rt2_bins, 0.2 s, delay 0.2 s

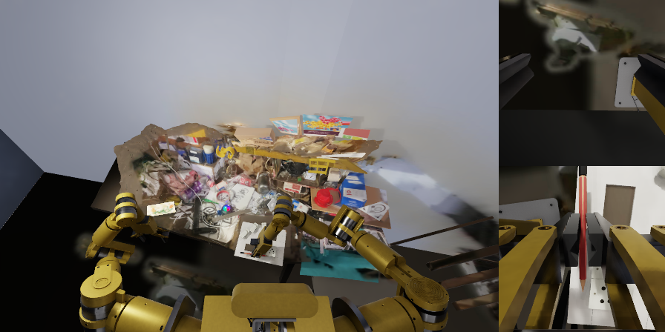R 321 13 59, 3 24 -97, 99 -12 0, 6. L 354 487 118, 1 1 -100, -1 -100 -1, 91. Camera -103 50 1198, 66 -1 -75, 0 -100 1

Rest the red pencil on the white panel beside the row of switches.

0 128 128 123 128 128 128 252 128 128 128 128 128 128 0
